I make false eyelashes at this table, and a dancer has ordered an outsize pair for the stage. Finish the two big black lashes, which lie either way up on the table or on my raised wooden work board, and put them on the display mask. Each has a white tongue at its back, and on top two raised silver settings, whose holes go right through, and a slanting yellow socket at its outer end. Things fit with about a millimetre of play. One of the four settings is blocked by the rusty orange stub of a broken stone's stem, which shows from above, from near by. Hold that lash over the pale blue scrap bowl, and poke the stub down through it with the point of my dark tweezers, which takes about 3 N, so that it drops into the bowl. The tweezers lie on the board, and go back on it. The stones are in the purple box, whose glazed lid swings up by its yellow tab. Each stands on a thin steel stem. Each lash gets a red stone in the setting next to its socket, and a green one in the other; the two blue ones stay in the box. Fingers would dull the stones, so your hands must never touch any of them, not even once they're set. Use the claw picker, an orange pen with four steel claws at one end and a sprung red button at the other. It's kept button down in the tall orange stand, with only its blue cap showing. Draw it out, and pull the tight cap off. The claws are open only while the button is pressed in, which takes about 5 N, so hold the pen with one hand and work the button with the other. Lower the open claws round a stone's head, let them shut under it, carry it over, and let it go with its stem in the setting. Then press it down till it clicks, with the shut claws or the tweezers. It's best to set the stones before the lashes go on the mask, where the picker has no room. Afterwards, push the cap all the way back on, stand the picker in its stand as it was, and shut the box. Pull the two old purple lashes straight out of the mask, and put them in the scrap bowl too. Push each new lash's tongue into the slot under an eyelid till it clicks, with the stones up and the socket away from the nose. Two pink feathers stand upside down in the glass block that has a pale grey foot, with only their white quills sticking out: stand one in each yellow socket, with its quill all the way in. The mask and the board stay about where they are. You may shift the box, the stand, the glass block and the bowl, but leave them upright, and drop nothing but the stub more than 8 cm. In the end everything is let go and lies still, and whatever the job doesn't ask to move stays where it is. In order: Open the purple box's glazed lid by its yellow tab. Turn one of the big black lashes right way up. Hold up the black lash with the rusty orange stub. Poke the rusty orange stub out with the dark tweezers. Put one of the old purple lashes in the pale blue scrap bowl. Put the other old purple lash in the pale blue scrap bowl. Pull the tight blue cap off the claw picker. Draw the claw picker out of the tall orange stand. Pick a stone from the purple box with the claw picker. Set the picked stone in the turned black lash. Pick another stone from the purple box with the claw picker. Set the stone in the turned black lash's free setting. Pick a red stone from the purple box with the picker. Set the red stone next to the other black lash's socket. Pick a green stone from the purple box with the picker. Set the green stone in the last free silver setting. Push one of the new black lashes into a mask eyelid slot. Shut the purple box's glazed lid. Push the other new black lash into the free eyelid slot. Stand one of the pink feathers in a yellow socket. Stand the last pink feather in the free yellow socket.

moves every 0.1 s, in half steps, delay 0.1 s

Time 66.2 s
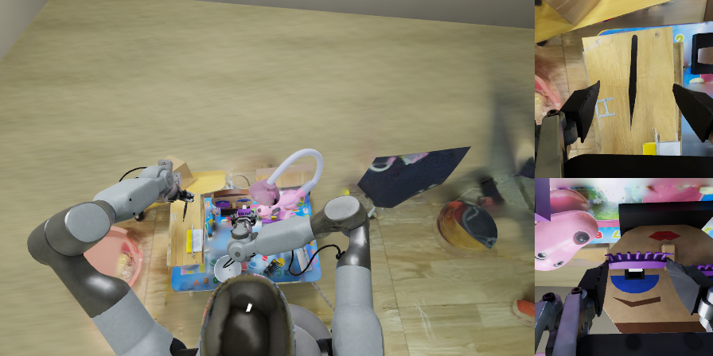C562 R470800374498574567401505490055e555708331 L409781377499598522600501498070e394646299

hold
hold
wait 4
R460510437489480497500e484490503
R399528287465438488500e453470509
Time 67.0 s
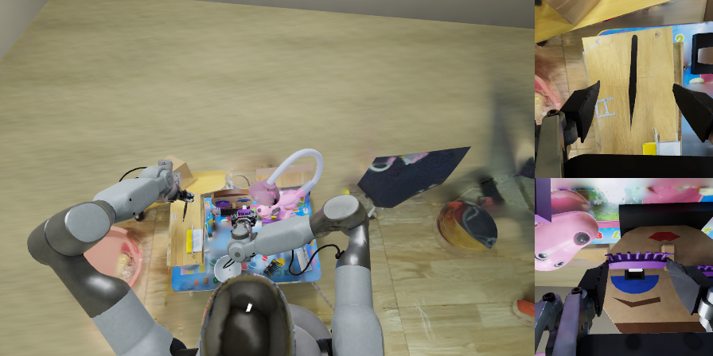C562 R468800372496575566401506488055e553706332 L409781377499598522600501498070e394646299

R387534156445404480500e428454511
R440516267465436488500e454470507
R491506358480462490500e475480502
R505504431489482493500e488488502
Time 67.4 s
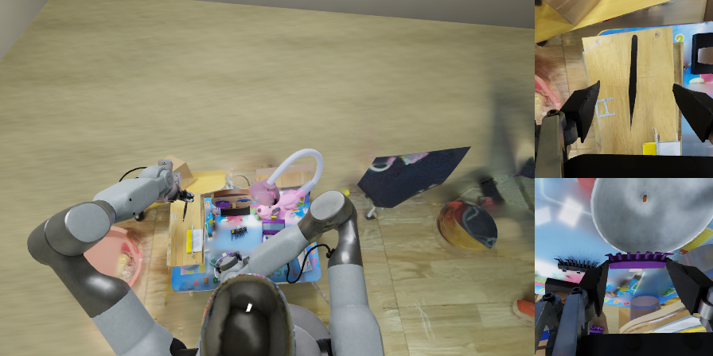C562 R453806324480591537418505443055e544701333 L409781377499598522600501498070e394646299

R498500463496490499500
hold
hold
hold
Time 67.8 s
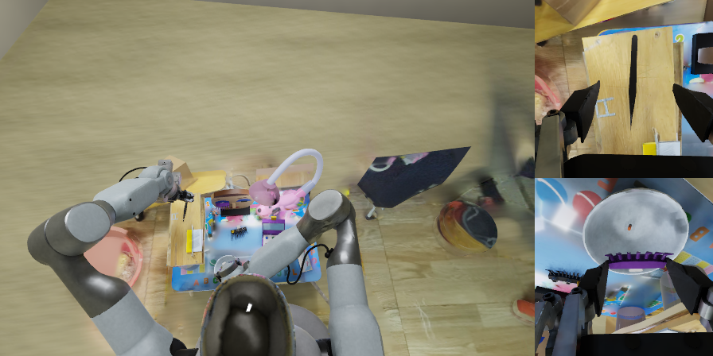C562 R453806317480592533422504438055e542700333 L409781377499598522600501498070e394646299

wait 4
R500522500500500500490
R500544500
R504546499e510560492
R502536499e520564491
R502526499
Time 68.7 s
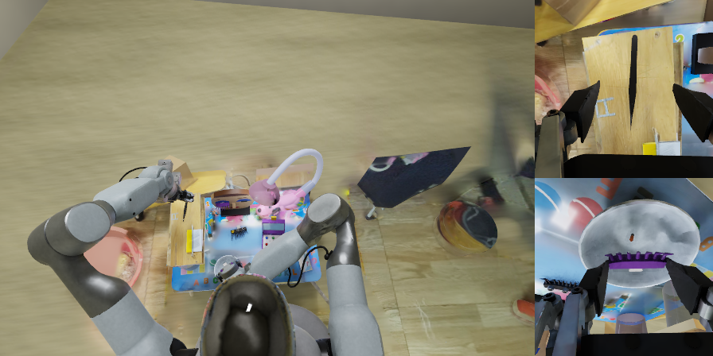C562 R453812318479592533422505438055e543706333 L409781377499598522600501498070e394646299

R500518500
R499512503e512534492
R500512500e516540491
R499508498497502499514
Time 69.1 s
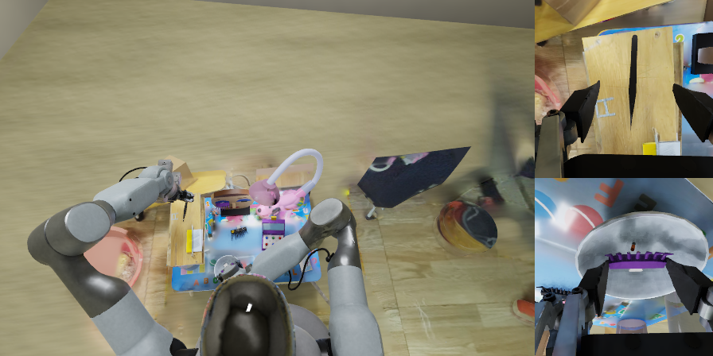C562 R453816318479592533422505438055e545712331 L409781377499598522600501498070e394646299

R500502500499502498513
R499500503500500500510
hold
hold
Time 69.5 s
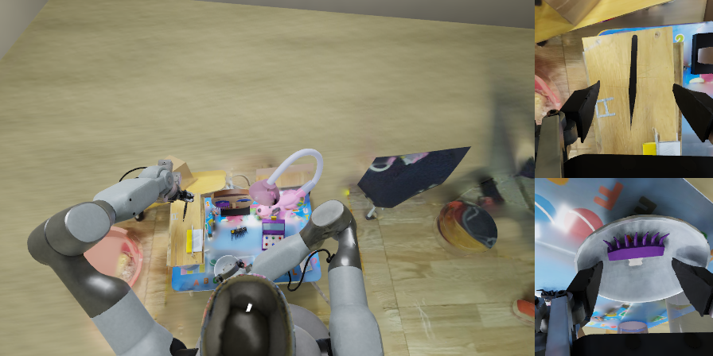C562 R453816318480592532422505438066e546714331 L409781377499598522600501498070e394646299

hold
hold
R500470500
R500440500
R496410499501500502470
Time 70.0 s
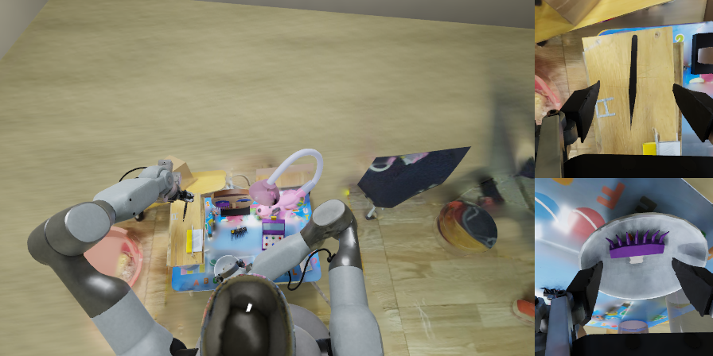C562 R454813318480593532421505438066e547713331 L409781377499598522600501498070e394646299

R496402499501500502470e513456506
R494436500501498502477
R496478499501498502493
hold
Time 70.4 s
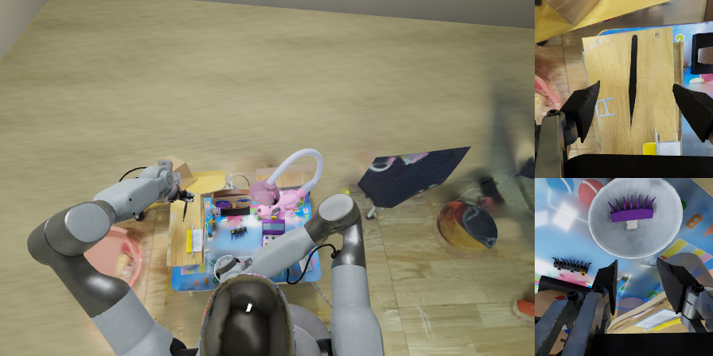C562 R453799318480592532422504438037e549706332 L409781377499598522600501498070e394646299

hold
hold
R501500496496504501500e504506499
R498498486487510506500e517524494
R493492477477520512500e538548488
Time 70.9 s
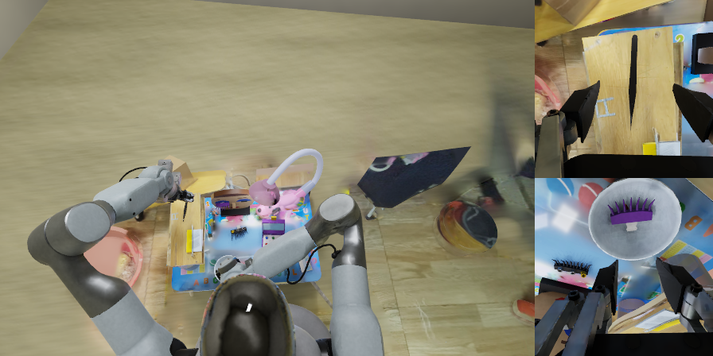C562 R453799317479593530420502439037e551708332 L409781377499598522600501498070e394646299

R493488471466528518500e558568477
R495482472456534521500e574582463
R503478478451540523500e586590449
R514474491449546525500e592592434
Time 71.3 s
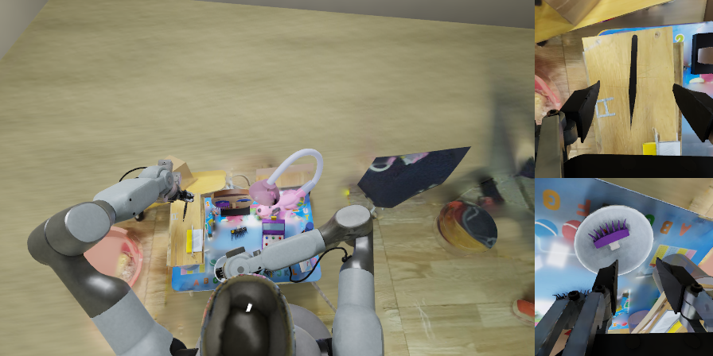C562 R453796311472596510411478460037e563721326 L409781377499598522600501498070e394646299

R529476505451548523500e597586422
R541476516452548522500e593574413
R552480525458546520500e590560407
R562486530463544516500e583546407
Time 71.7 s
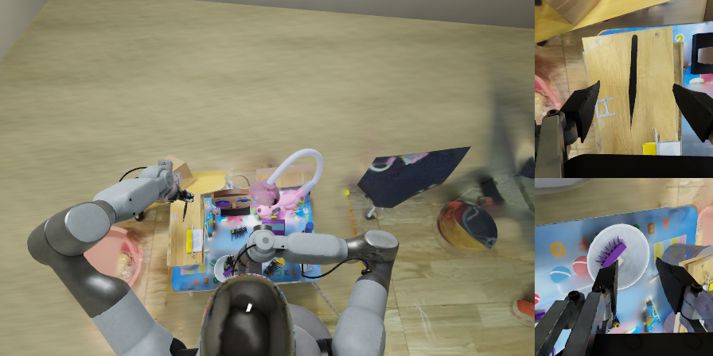C562 R459791311457590489410457502037e582737311 L409781377499598522600501498070e394646299

R566488527468538512500e571532416
R561490524476532510500e558520426
R549494520484524508500e543510444
R529496512490514503500e525504467
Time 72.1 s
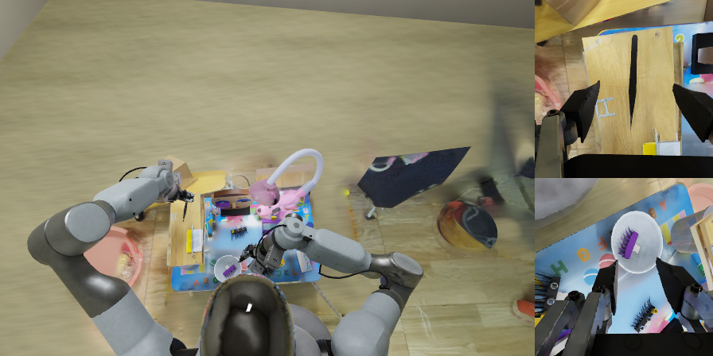C562 R471789316446582483418453533037e595743295 L409781377499598522600501498070e394646299

R512498504496506501500e509502489
hold
hold
hold
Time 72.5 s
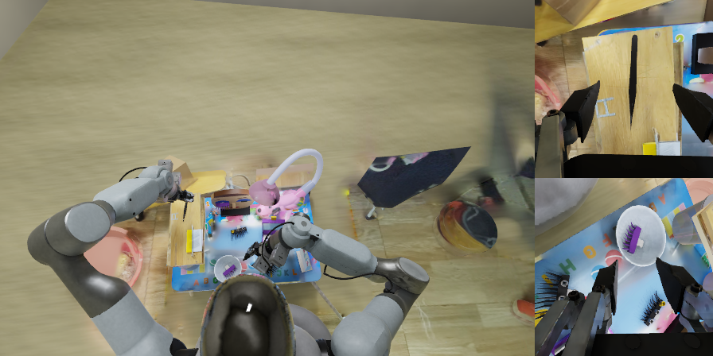C562 R474789317444581483420453538037e598744291 L409781377499598522600501498070e394646299

hold
R497498499e499502498
R496494493495502504500e499510490
R492488488489506510500e501518477
R491482484484510516500e503526463
R491478484481514519500e503534451
R495476485477518520500e503538440
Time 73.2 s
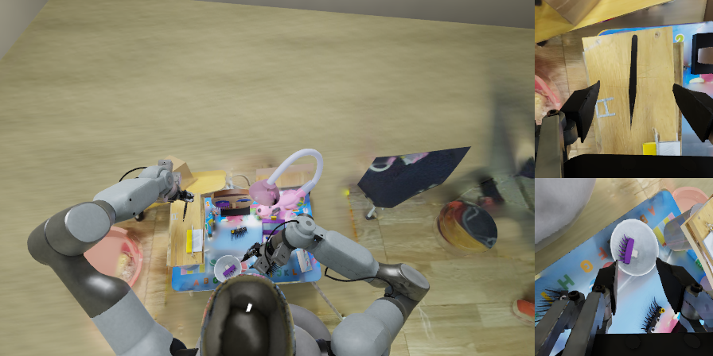C562 R472786315437575479427451547037e598748285 L409781377499598522600501498070e394646299

R499470485474520523500e504538427
R507468489472524524500e504538417
R517468494471528526500e504534404
R530468501469530527500e505528393
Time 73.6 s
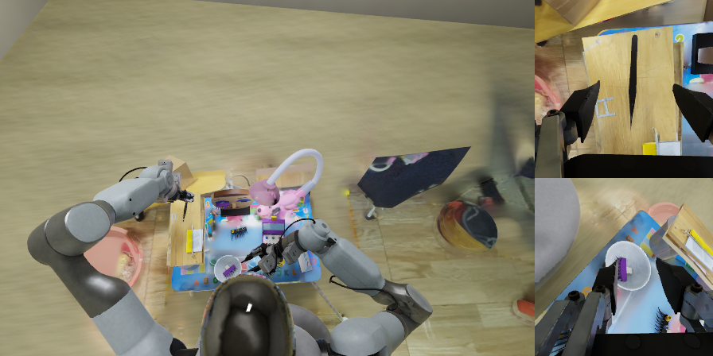C562 R473779312422558477444451567037e600755270 L409781377499598522600501498070e394646299

R544472507468534525500e506520389
R559476512470536523500e508510382
R573482512471538520500e506498378
R586488512472538518500e508486375
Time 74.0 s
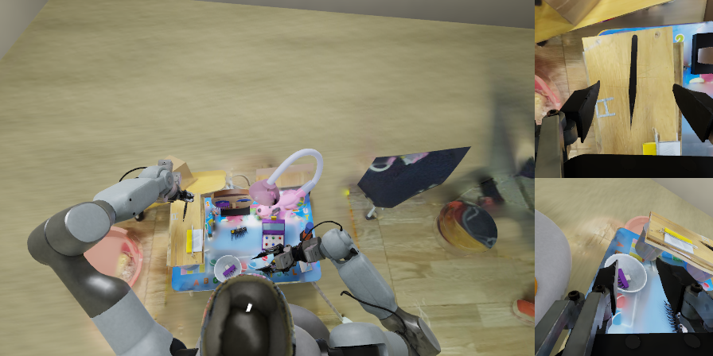C562 R482773313409538487471460587037e601758247 L409781377499598522600501498070e394646299

R597492508473538515500e506474378
R607496507474540511500e507462380
R613498503477538507500e505452387
R613498499480534504500e504446398
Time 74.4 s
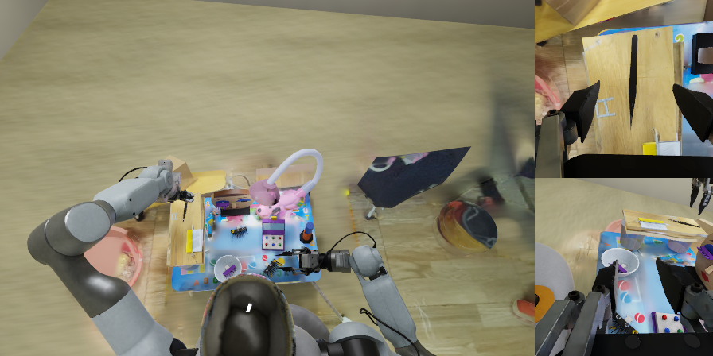C562 R502770315404527506500477597037e603752223 L409781377499598522600501498070e394646299

R612496495482532502500e505438406
R606496490483530499500e504434415
R599494487486528496500e502432423
R590492485488524496500e502432436
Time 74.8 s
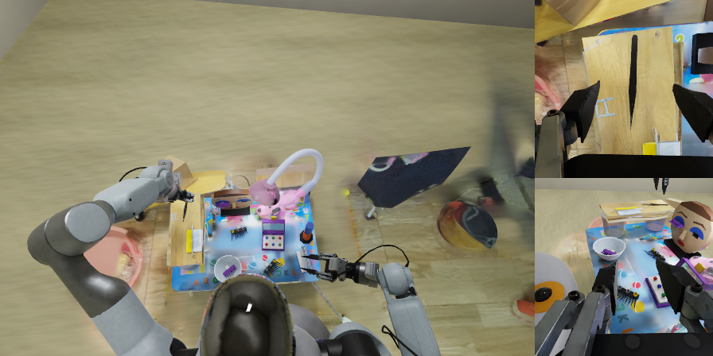C562 R524769314407527524522489597037e604740205 L409781377499598522600501498070e394646299

R577490485490520495500e502438449
R565490487492516494500e501446460
R551490489494512496500e501456470
R537492492497508497500e500468481
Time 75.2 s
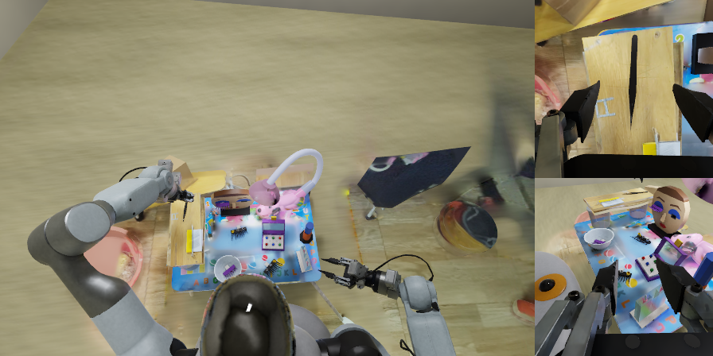C562 R539766311412532534534495594037e604728195 L409781377499598522600501498070e394646299

R522496495e501482489
R510498497e501494496
hold
hold
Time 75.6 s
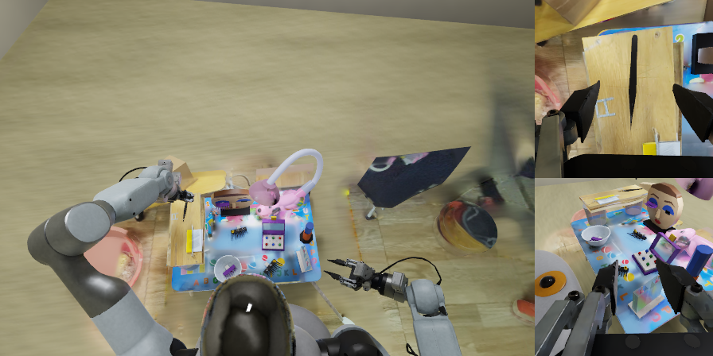C562 R543765311413533536537495593037e604725193 L409781377499598522600501498070e394646299

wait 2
L504502501503500501500e497500499
L517512501508502504500e496502499
L537522496515506506500e494506502
L551526489517508507500e492510502
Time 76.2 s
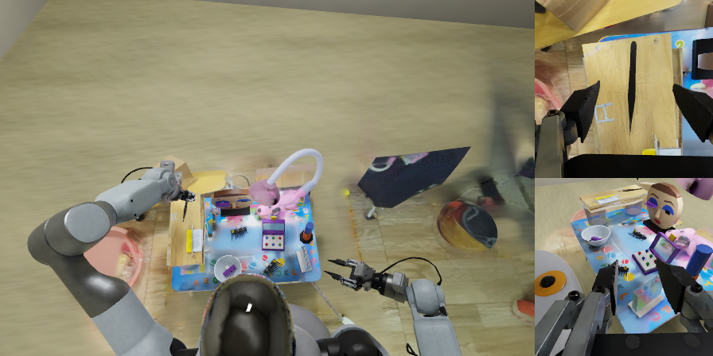C562 R543765310413533536537495593037e604725193 L410782378496596527600504498070e394646299

L564524483520506508500e492512502
L569514479523504505500e492512502
L568508471520504502500e492510501
L553504474515502501500e492510501
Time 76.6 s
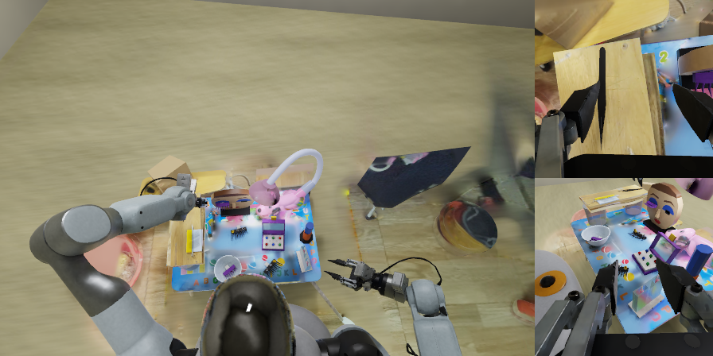C562 R543765310413533536537495593037e604725193 L421784377492590543599511496070e393648299

L537502479508502499500e494506502
L517502486e496502499
L504500494
hold
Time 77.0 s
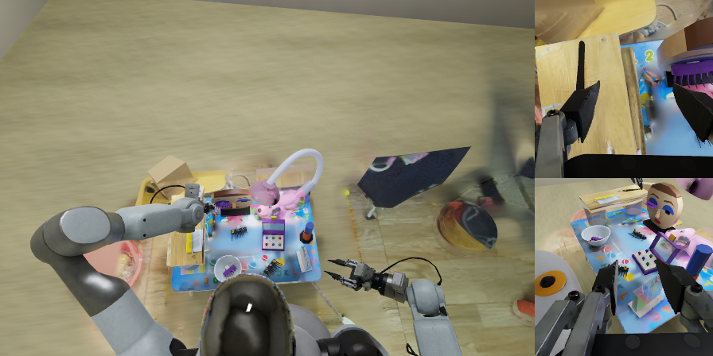C562 R543765310413533536537495593037e604725193 L427785374492588548599512495070e392650300

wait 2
L509504503504498499500e497508505
L533512506510498497500e497526516
L562524503516496492500e494548527
L578526495520492489500e492564532
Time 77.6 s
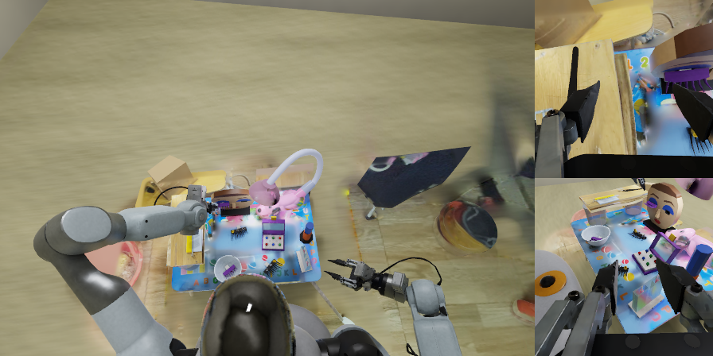C562 R543765310413533536537495593037e604725193 L431785376492584553599510498070e392653301

L580524486517490486500e491570530
L570518483514490485500e494562525
L544512486510492491500e497540516
L520508489e500518506
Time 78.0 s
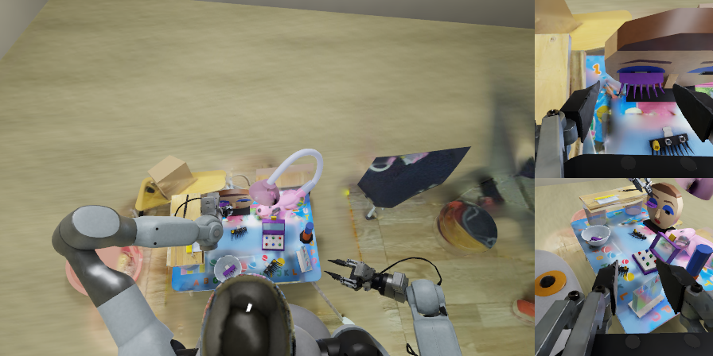C562 R543765310413533536537495593037e604725193 L445789374495577563600502507070e390664307

L505502496
L501500497
hold
hold
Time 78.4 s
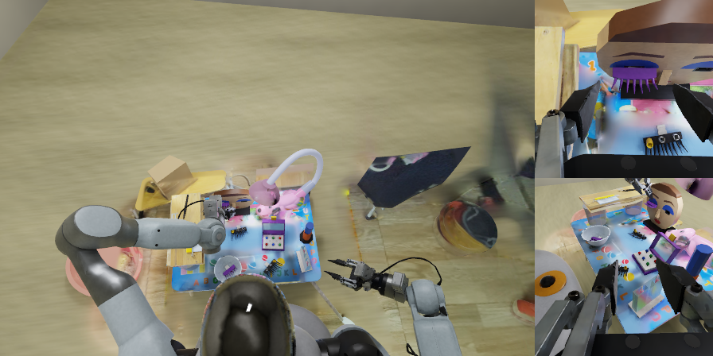C562 R543765310413533536537495593037e604725193 L447789373495577564600501507070e390667308

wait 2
L501518515
L500532525
L497526522
L497520518
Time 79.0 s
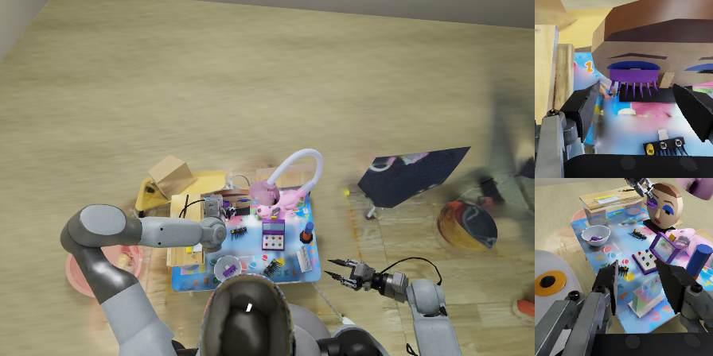C562 R543765310413533536537495593037e604725193 L447793376495577564600501507070e391669309

L499520517
L499516511
L499510509
L501512508
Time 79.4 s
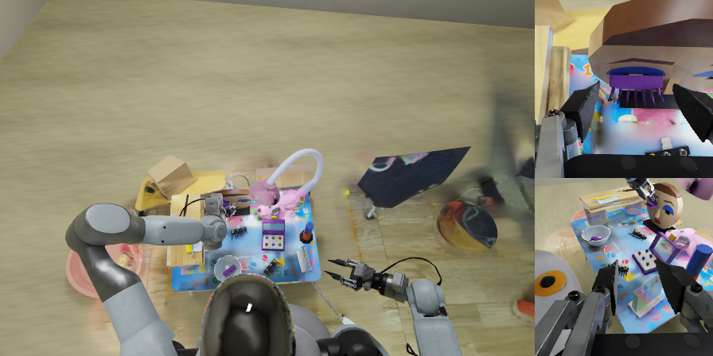C562 R543765310413533536537495593037e604725193 L446796378495577564600501508070e392671311

L501512508
L500510506
L499506504500500500495e496510499
L501504502498500501495e496508499
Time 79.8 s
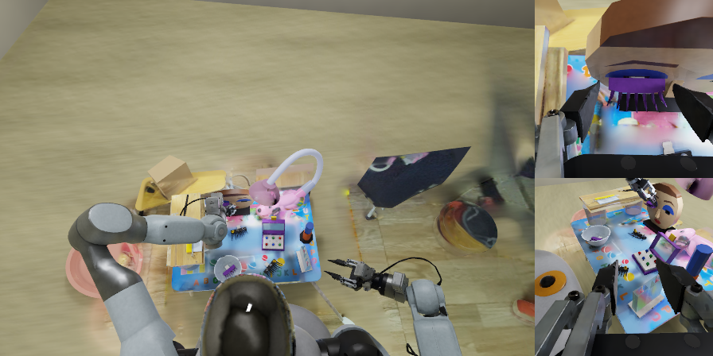C562 R543765310413533536537495593037e604725193 L446797380495577564600501507069e393673311

L498502501498500501494
L499500503500500500494
L498500501500500500494
L498500501500500500494
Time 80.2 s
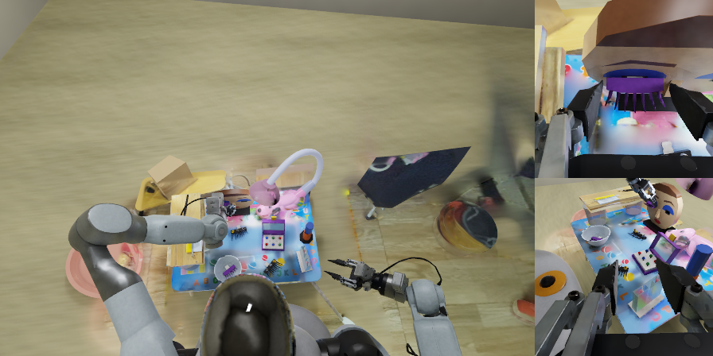C562 R543765310413533536537495593037e604725193 L447798380495577563600501507063e392673311

L498502501500500500494
L498502501500500500494
L498502501500500500494
L498502501500498500494
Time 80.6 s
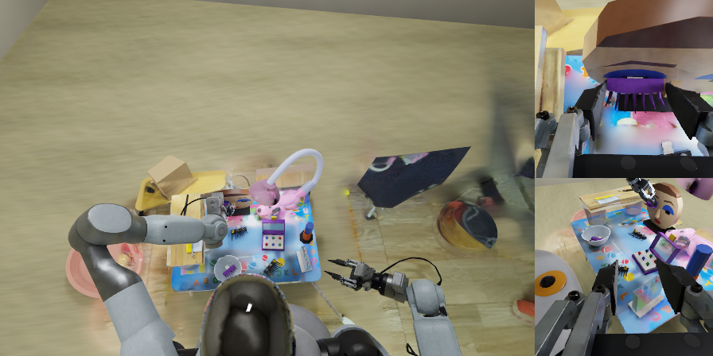C562 R543765310413533536537495593037e604725193 L447797380495577564600501507056e392673311

L498502501500498500494
L498502501500500500495
L498502501500500500495
L499502496500500500507
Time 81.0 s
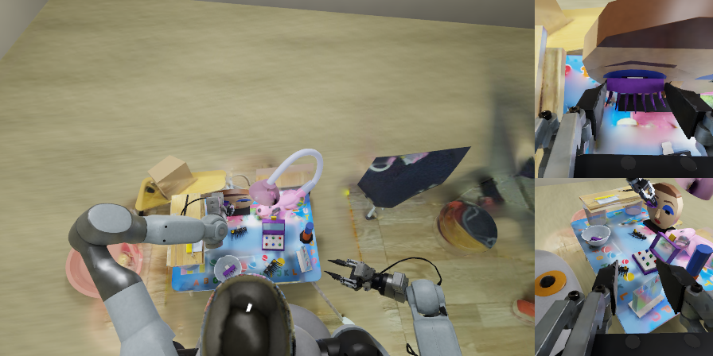C562 R543765310413533536537495593037e604725193 L446797380495577564600501507055e392673311

L499502492
L500502487
L499502485
L499502485
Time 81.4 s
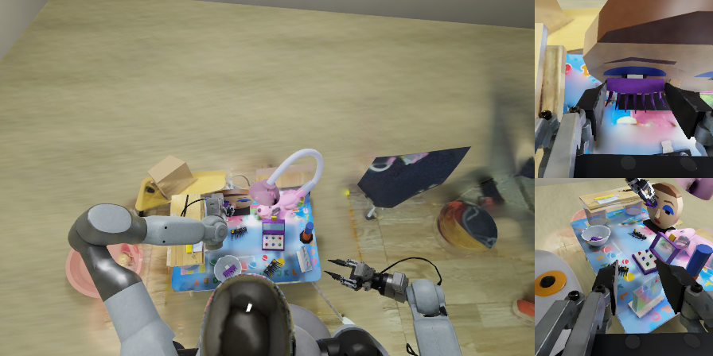C562 R543765310413533536537495593037e604725193 L447798379495577564600500508055e392673311

L500500487
L499500492
hold
hold
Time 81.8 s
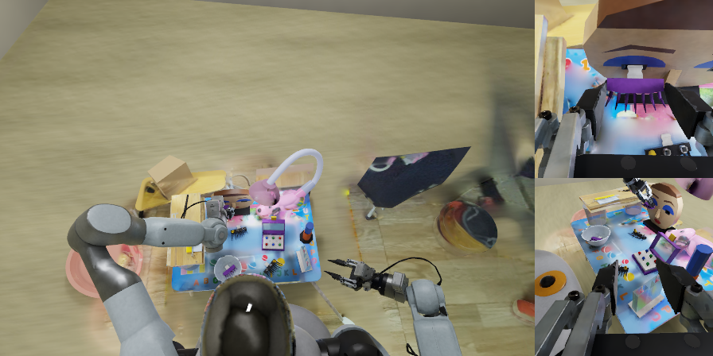C562 R543765310413533536537495593037e604725193 L447798377495577564600501507055e392673311

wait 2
L499500496
L500500494498500501500
L501500489
L501500489
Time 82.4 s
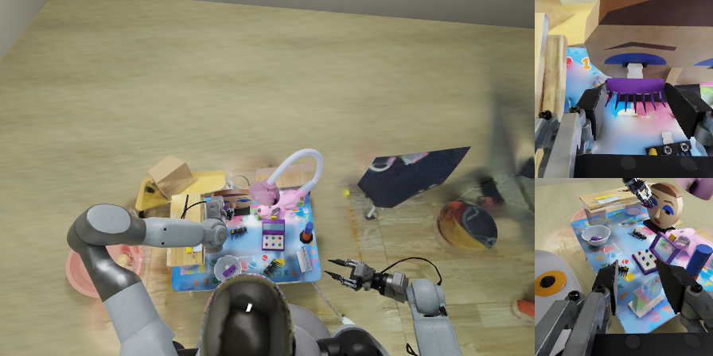C562 R543765310413533536537495593037e604725193 L447798376495577563600501507055e392673311

L500502487
L500502487
L500500487
L503500489
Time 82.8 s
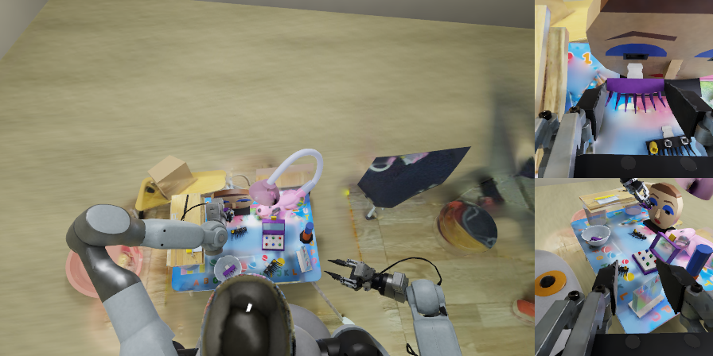C562 R543765310413533536537495593037e604725193 L447798374495577563600501507055e392673310

L501500489
L501500489
L501500489
L501500491
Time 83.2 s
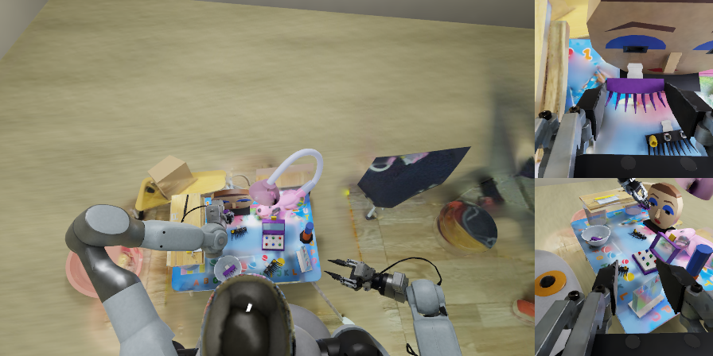C562 R543765310413533536537495593037e604725193 L447798372495577563600501507055e391673310

L501500496
hold
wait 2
L503504476496504501500e500498500
L514516415490512503500e499494496
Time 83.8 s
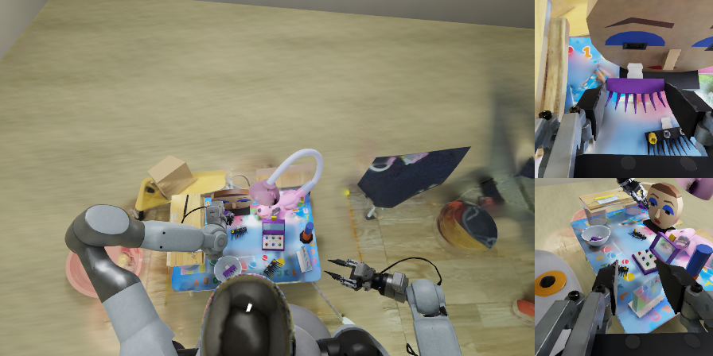C562 R543765310413533536537495593037e604725193 L447798370495578563600501507055e391672310

L527528339482520504500e496492495
L535526280473526501500e494490494
L533512266470526499500e492486490
L526496296476522497500e493490492
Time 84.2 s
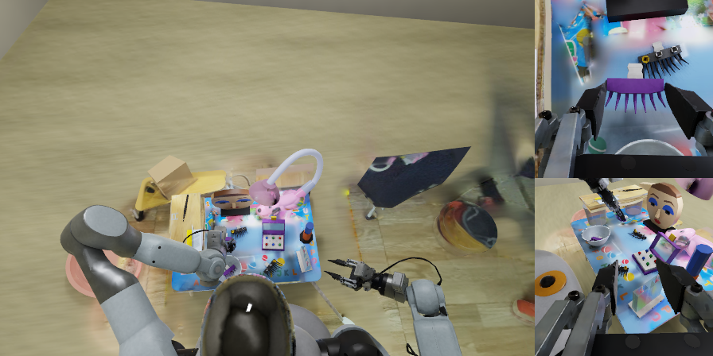C562 R543765310413533536537495593037e604725193 L452801338501585553600503493055e390671309

L518492362484514497500e496494495
L507494437491506499500e499496498
L501498485
hold
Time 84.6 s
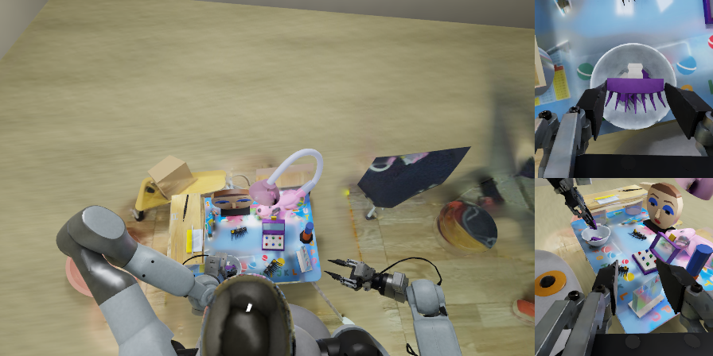C562 R543765310413533536537495593037e604725193 L454800315507589544599500484055e390670308

hold
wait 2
L500522500500500500490
L500544500
L500546500
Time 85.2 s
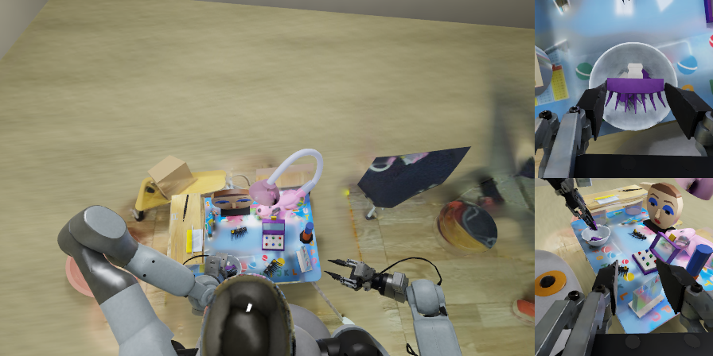C562 R543765310413533536537495593037e604725193 L454803315507589544599500484055e390671309

L501536502e494546508
L501524502e485540499
L500520500
L501512504
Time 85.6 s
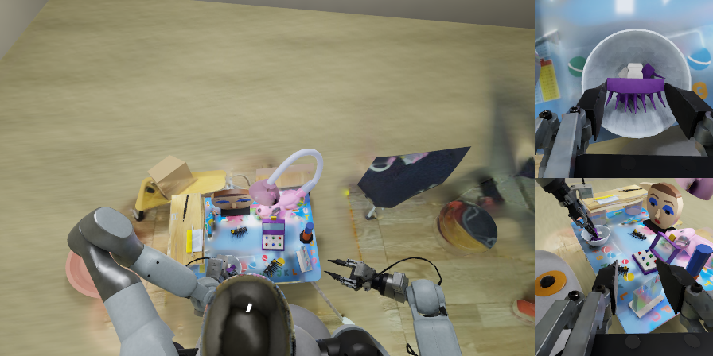C562 R543765310413533536537495593037e604725193 L454809315507590544599500484055e390679311

L501508504
L503504503502500499514e490514495
L503502501500500500512e490514495
L500502500500500500509
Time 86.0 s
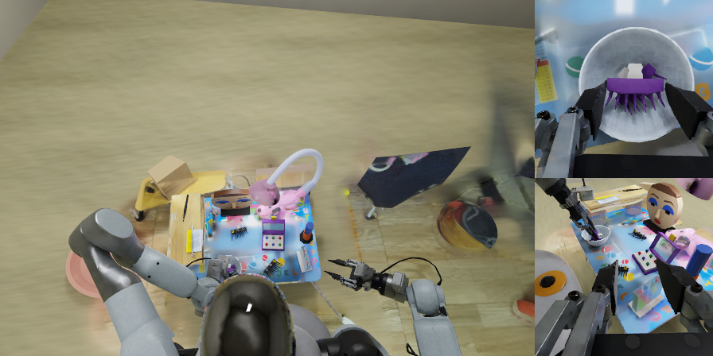C562 R543765310413533536537495593037e604725193 L454811315507590544599500484059e389681311

hold
hold
hold
hold
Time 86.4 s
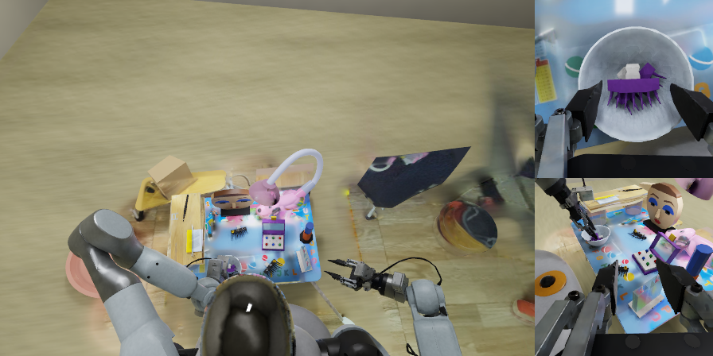C562 R543765310413533536537495593037e604725193 L454811315507589544599500484065e388681310

L501480502
L501458502
L504438501499500498480
L506430498499500498480
L506454500502502499485
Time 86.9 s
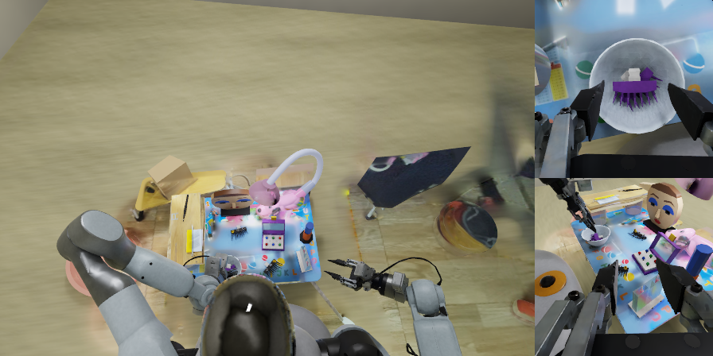C562 R543765310413533536537495593037e604725193 L454802316506590544599501485056e386676307

L506482498502502499494
L501498497e492504496
Le492504496
L503500497
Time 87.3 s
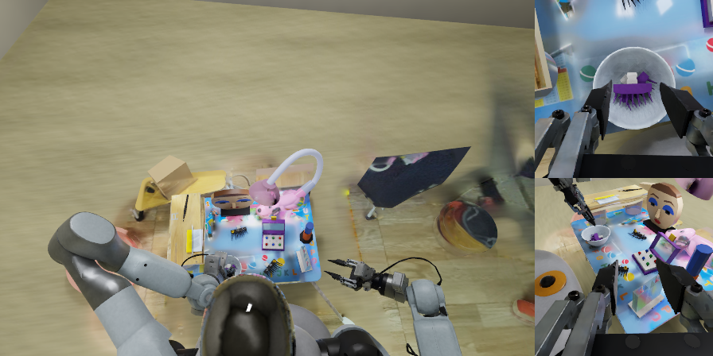C562 R543765310413533536537495593037e604725193 L454798316506589545599501484046e384672305

L503498497
L503498497
L504498499
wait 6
L506500504500502500500e500502500
L523502520505508496500e504510507
L546504544515514493500e511524515
